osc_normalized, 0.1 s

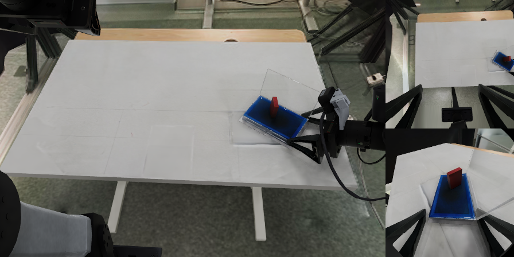R 315 -93 25, 41 80 -44, 86 -50 -11, 97. L 278 351 314, 49 -1 -87, -3 -100 0, 98. Camera -80 126 546, 59 6 -80, 6 -100 -3

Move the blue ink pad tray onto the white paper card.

[-0.024, -0.044, 0.005, 0.000, 0.000, 0.000, -1.00, 0.000, 0.000, 0.000, 0.000, 0.000, 0.000, -1.00]
